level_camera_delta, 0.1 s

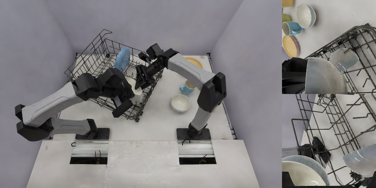R -11 631 388, -75 62 -22, 54 77 34, 45. L -78 588 357, 51 81 27, -73 58 -37, 57. Camera 855, 0 87 49, 100 0 0

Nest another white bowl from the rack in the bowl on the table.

R500500500500500500455 L500500500500500500490
